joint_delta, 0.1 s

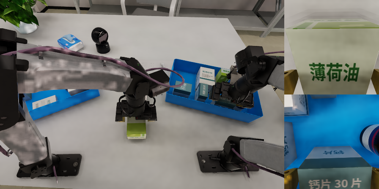R joints -6 64 41 -53 5 13, 209 -347 78, 23 -11 -97, -34 -94 2, 80. L joints -64 107 76 -60 0 -64, 148 11 53, 0 2 -100, 1 -100 -2, 90. Camera -82 -1 540, 58 -2 -82, -2 -100 1

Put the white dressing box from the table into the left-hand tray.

R503505514483484496501 L500494515473495500501
